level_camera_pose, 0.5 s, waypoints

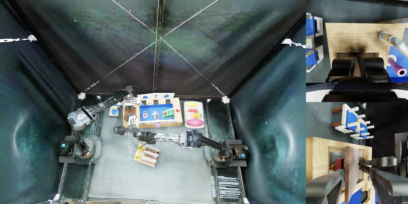R -133 1125 415, -39 51 76, -6 -84 54, 37. L -138 1157 493, 2 100 2, 100 -2 9, 0. Camera 1249, 2 90 43, 100 -3 0
R467781354461551576494416554037 L466789373502600502600498509000

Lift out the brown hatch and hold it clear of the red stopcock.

R467779354460551577495416553000 L466790373500600499600500507000
